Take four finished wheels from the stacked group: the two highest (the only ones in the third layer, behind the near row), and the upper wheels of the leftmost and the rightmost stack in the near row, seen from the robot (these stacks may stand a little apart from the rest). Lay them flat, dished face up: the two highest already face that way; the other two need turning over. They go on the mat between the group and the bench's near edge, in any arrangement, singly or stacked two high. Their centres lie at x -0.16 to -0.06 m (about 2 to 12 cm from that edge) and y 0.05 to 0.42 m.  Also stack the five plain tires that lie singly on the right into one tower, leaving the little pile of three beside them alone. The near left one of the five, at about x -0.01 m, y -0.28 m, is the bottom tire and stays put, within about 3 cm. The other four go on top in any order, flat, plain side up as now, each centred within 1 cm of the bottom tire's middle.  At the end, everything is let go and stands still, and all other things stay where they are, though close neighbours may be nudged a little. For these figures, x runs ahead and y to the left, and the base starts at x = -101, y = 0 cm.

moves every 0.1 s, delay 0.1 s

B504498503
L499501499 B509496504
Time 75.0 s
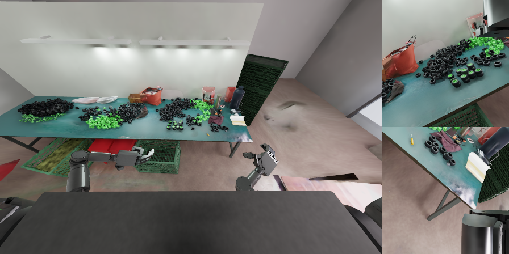C548 R613664340483570569402493482124e607627238 L406668348469548582595509531129e390622260 E500548

L499502499 B514494504
L499501499 B517493505
B518493505
B519492505
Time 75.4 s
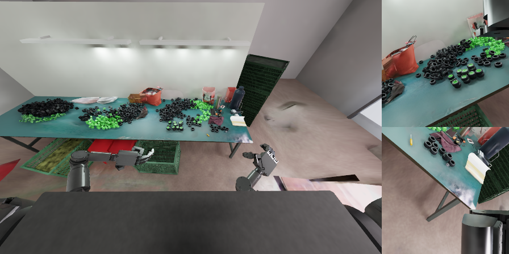C548 R609670338482570569402493482124e604634235 L402674345469548582595509531129e386629257 E500548

B519492505
B519492505
B519492506
B519492506
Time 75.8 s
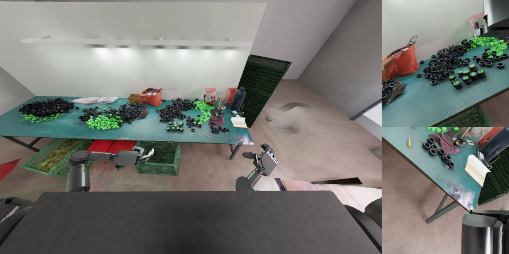C549 R607673340482570569402493481124e603636237 L401677345468548582594509532129e385631257 E500548

B518492506
B518492506
B518493505
B519493505
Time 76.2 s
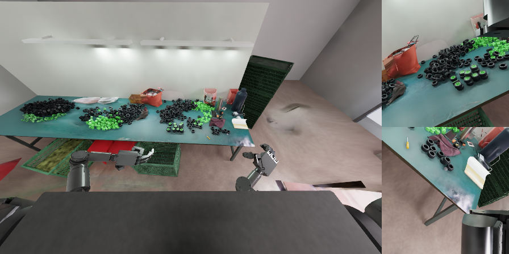C548 R612669342481570569402493480124e608633239 L405673346468548581594509532129e390628258 E500548

B519493505
B519492505
B519492506
B519492506
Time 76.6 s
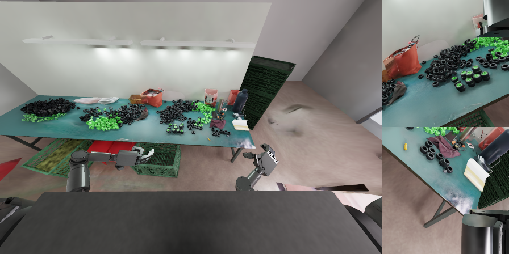C548 R609669339482570569402493482124e605632237 L403673345469548582595509531129e387628257 E500548

B519492506
B519492505
B519492505
B519492505
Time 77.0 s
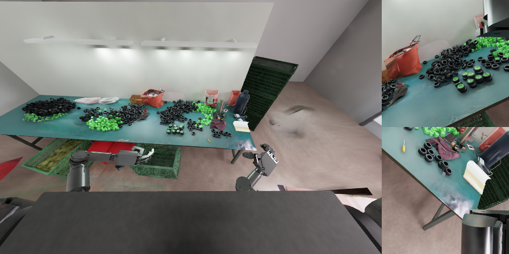C548 R610670341482570569402493481124e606633239 L403674346468548582594509532129e388628258 E500548

B518492506
B518492506
B518492505
B519492505
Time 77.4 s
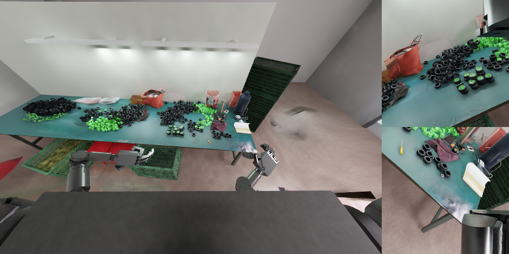C548 R614665341481570569402493480124e610629239 L407669345468548581594509532129e392624257 E500548

B519492505
B519492506
B519492506
B519492506
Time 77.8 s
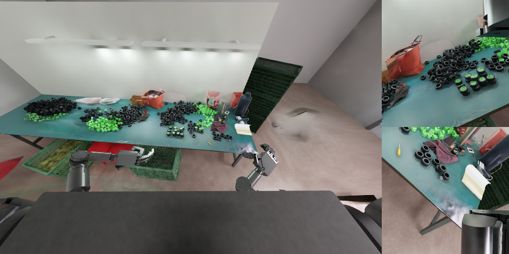C549 R608671337483570569402493482124e603634234 L402675344469548582595509531129e386629256 E500548

B519492506
B519493505
B518493505
B518493505
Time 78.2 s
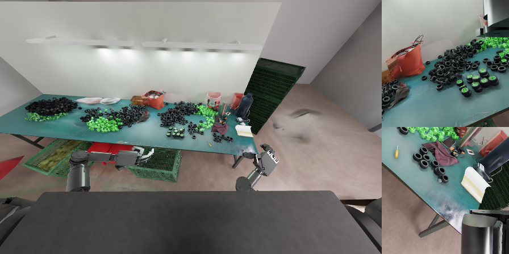C548 R614671340482570569402493482124e608634237 L407675347469548582595509531129e391630259 E500548

B518492505
B519492506
B519492506
B519492505
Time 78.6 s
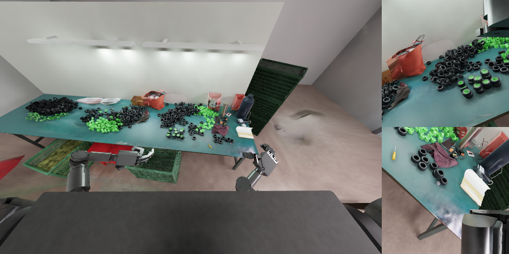C548 R610669340482570569402493482124e605632237 L403672346468548582595509531129e387627257 E500548

B519492505
B519492505
B519492506
B519492506
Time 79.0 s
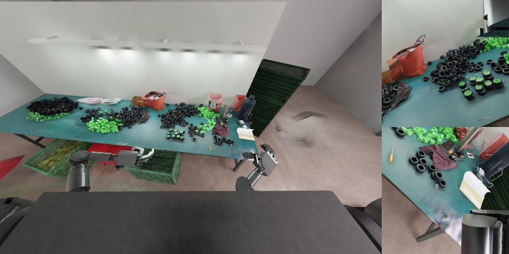C548 R609670341482570569402493481124e605633238 L403673347468548582595509531129e387628258 E500548

B518492506
B518492505
B518492505
B519492505
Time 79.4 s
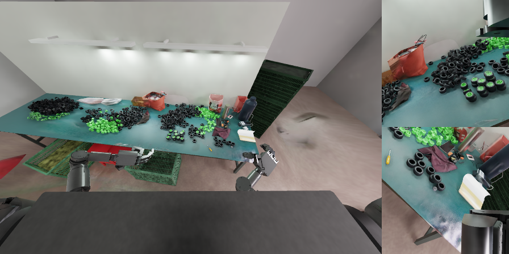C548 R607668342482570569402493481124e603631240 L401672348468548582594509532129e385626260 E500548

B519492506
B519492506
B519492506
B519492505
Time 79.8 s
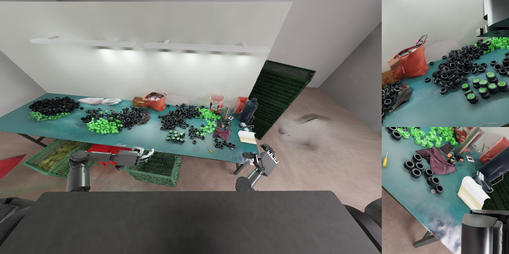C548 R612669344483570569402493482124e607632241 L405673351469548582595509531129e389627263 E500548

B519492505
B518492505
B518492505
B518492506
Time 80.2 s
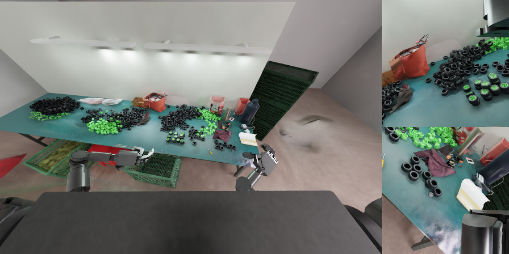C548 R610667339483570569402493482124e605630237 L403671347469548582595509531129e387626259 E500548

B519492506
B519492506
B519492506
B519492505
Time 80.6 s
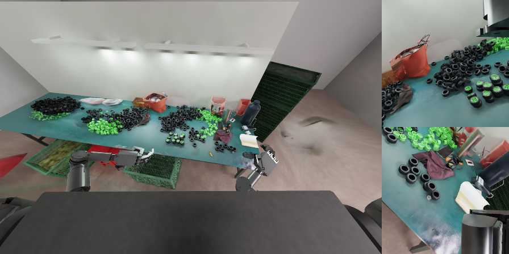C548 R609669340482570569402493482124e604632237 L402672347469548582595509531129e386627258 E500548

B519492505
B518492505
B518492505
B518492506
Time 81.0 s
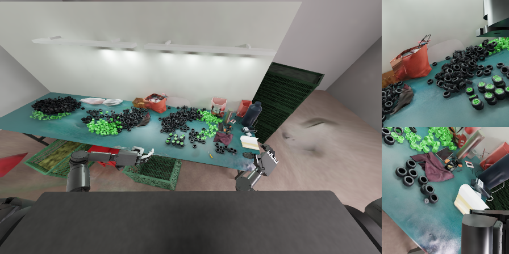C548 R610668340482570569402493482124e605632237 L403672347469548582595509531129e387627259 E500548

B519493506
B519493506
B519492505
B519492505
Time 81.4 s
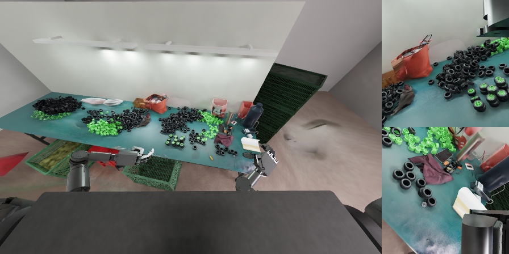C549 R610670338482570569402493482124e605633235 L404674345469548582595509531129e388628257 E500548

B519492505
B519492506
B518492506
B518492505
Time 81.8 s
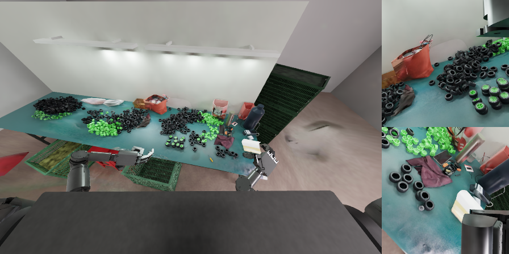C549 R608670339482570569402493482124e604633236 L402674345469548582595509531129e386629257 E500548

B518492505
B518492505
B519492505
B519492506
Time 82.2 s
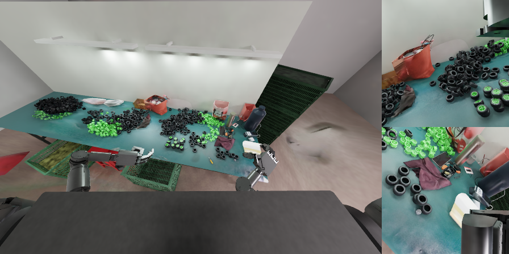C548 R614668336482570569402493481124e609631234 L407672342468548582594509532129e392627254 E500548

B519492506
B519492506
B519492505
B518492505
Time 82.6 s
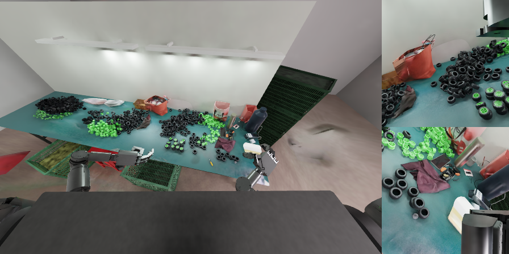C548 R610671339482570569402493481124e607634237 L404674344468548582594509532129e389629256 E500548

B518492505
B518492505
B519492506
B519492506
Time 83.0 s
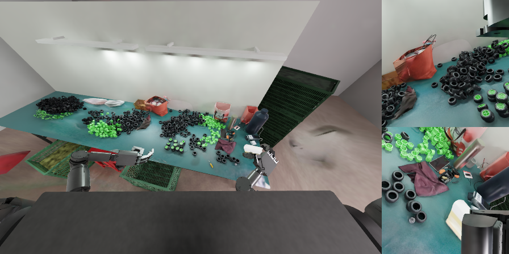C549 R612668336482570569402493481124e608631234 L405672341468548582594509532129e390626253 E500548

B519492506
B519492506
B518492505
B518492505
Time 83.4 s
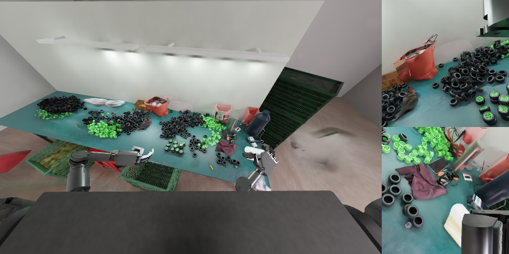C549 R606669335483570569402493483124e600632233 L399673344469548582595509530129e383628255 E500548

B518492505
B519492505
B519492506
B519492506
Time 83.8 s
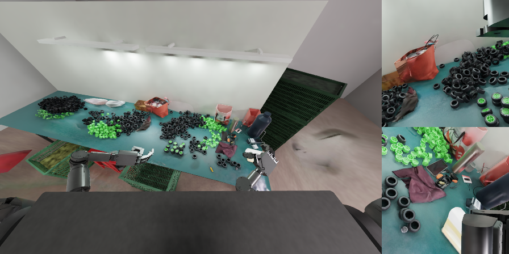C549 R610668339482570569402493482124e605631237 L404672346469548582595509531129e388626258 E500548

B519492506
B518492505
B518492505
B518492505
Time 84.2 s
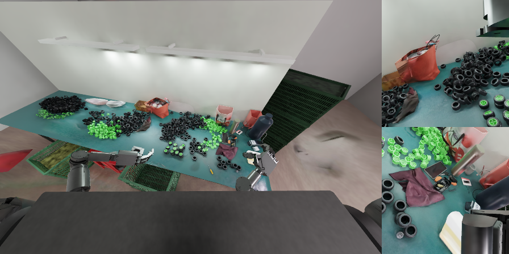C548 R614667345481570569402493480124e611630242 L407671348467548581594509533129e393626259 E500548

B519492505
B519492506
B519492506
B519492506
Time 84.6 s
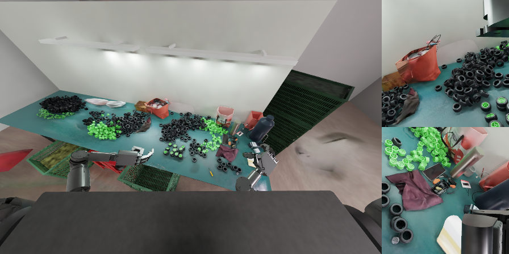C549 R614669338482570569402493481124e610632235 L407672343468548582594509532129e392627255 E500548

B518492505
B518492505
B518492505
B518492506
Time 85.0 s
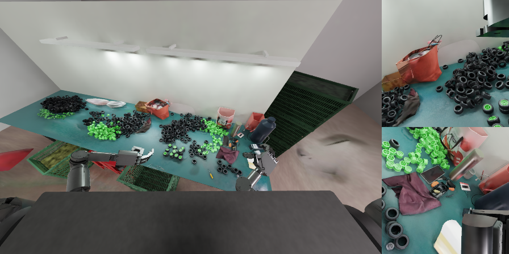C549 R613670336482570569402493482124e608634234 L407674343468548582595509531129e391629254 E500548

B519492506
B519492506
B519492506
B519492505
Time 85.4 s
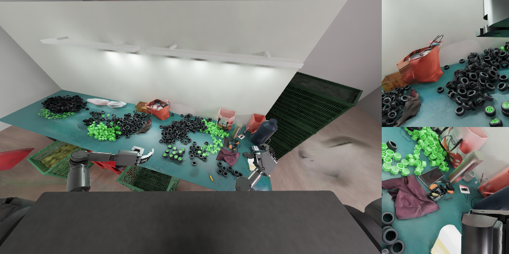C549 R613668338482570569402493482124e608631236 L407672345469548582595509531129e390626257 E500548

B518492505
B518492505
B518492505
B518492506
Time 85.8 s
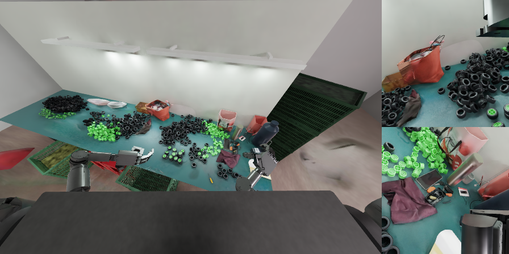C548 R612669340482570569402493481124e607633238 L405673346468548582594509532129e390628258 E500548

B519492506
B519492506
B519492505
B519492505
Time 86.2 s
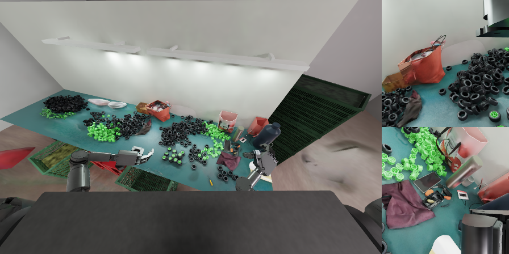C548 R610669339483570569402493483124e603632236 L403673348470548582595509530129e386628260 E500548

B518492505
B518492505
B518492506
B518492506
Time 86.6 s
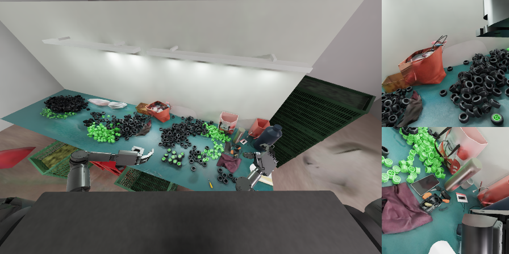C548 R611668340482570569402493482124e607632238 L405672347468548582595509531129e389627258 E500548

B519492506
B519492505
B519492505
B519492505
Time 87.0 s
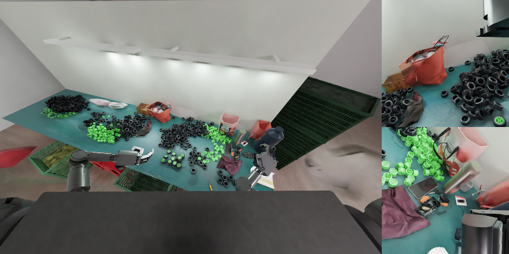C548 R614668341482570569402493482124e609632239 L407672348469548582595509531129e391627259 E500548

B518492506
B518492506
B518492506
B518492505
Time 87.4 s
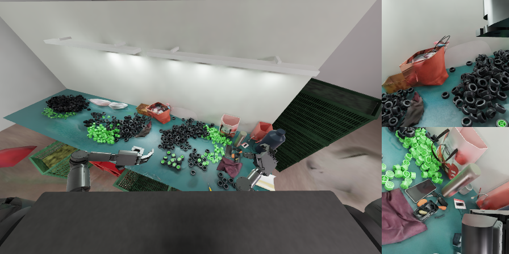C548 R607670339482570569402493481124e603634236 L401674345468548582595509531129e385629257 E500548

B519492505
B519492505
B519492505
B519491506
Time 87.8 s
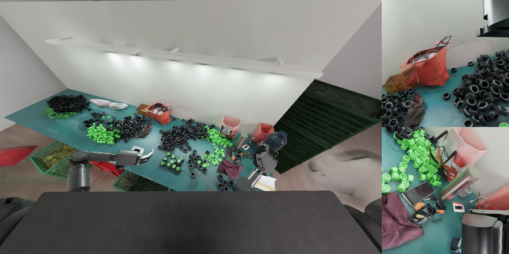C549 R610670335482570569402493482124e606634233 L404674342469548582595509531129e388629254 E500548

B518491506
B518491506
B518492506
B518492505
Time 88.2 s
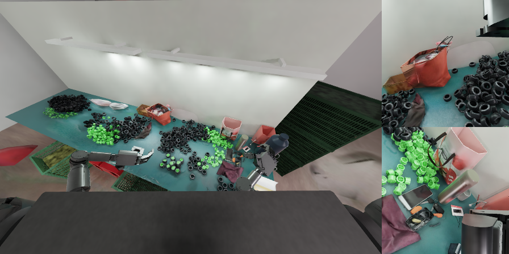C549 R614670339482570569402493481124e610633236 L407673343468548582594509532129e392628255 E500548

B519492505
B519492505
B519492505
B514494504
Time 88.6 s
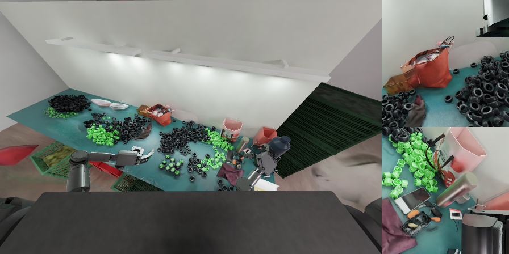C549 R607670338481570569402493481124e604634235 L401674342468548581594509532129e386629253 E500548

B509496503
B505497502
hold
hold
